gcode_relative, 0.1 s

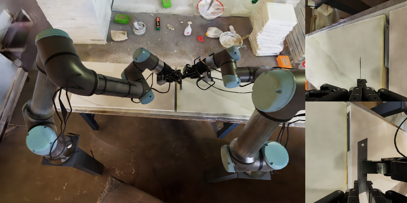R 444 -128 82, 0 71 -71, 0 71 71, 17. L 407 -112 83, 0 -70 -71, 0 71 -70, 2. Camera -198 11 1064, 43 2 -90, 6 -100 1

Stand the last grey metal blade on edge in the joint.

T1 G91 G1 X0.0 Y0.0 Z0.0 A0.0 B0.0 C0.0 S28.0
T2 G91 G1 X0.0 Y0.0 Z0.0 A0.0 B0.0 C0.0 S0.2
